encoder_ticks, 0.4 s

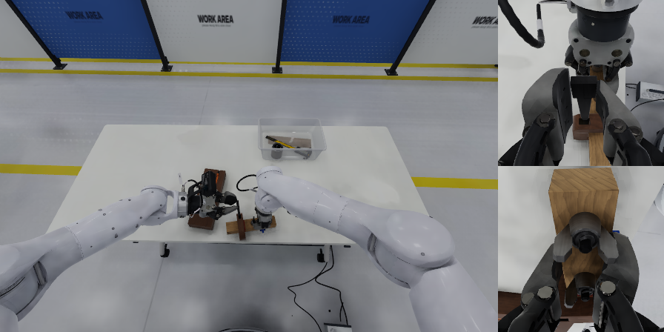R joints -8 -82 -12 -61 154 40 -59, 438 -18 48, -3 8 -100, -99 -17 2, 37. L joints 16 -43 9 -77 40 -38 25, 451 70 174, 15 -95 -26, -98 -17 4, 19. Camera 174 14 808, 56 2 -83, 3 -100 -1
1957,1120,1911,1355,3801,2505,1375,37,2233,1555,2146,1175,2500,1619,2333,19

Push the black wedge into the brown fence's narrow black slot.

1957,1120,1912,1355,3801,2505,1375,0,2245,1541,2150,1200,2515,1621,2353,0
